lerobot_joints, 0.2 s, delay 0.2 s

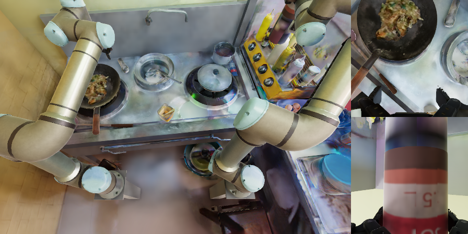R joints 60 -82 46 40 79 -180, 639 -526 628, 94 -32 -8, 32 95 -1, 85. L joints 76 -85 72 -77 -90 119, 536 367 343, 0 0 -100, 74 -68 0, 88. Camera -129 -2 1016, 46 -1 -89, -1 -100 0
{"right_j1.pos": 59.8, "right_j2.pos": -82.2, "right_j3.pos": 46.4, "right_j4.pos": 40.3, "right_j5.pos": 78.7, "right_j6.pos": -180.4, "right_grip.pos": 97, "left_j1.pos": 75.5, "left_j2.pos": -84.7, "left_j3.pos": 71.7, "left_j4.pos": -77.0, "left_j5.pos": -90.0, "left_j6.pos": 118.6, "left_grip.pos": 100}

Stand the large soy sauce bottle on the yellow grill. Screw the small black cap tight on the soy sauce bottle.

{"right_j1.pos": 48.4, "right_j2.pos": -69.2, "right_j3.pos": 33.4, "right_j4.pos": 40.4, "right_j5.pos": 81.2, "right_j6.pos": -180.1, "right_grip.pos": 52, "left_j1.pos": 75.5, "left_j2.pos": -84.7, "left_j3.pos": 71.7, "left_j4.pos": -77.0, "left_j5.pos": -90.0, "left_j6.pos": 118.6, "left_grip.pos": 100}
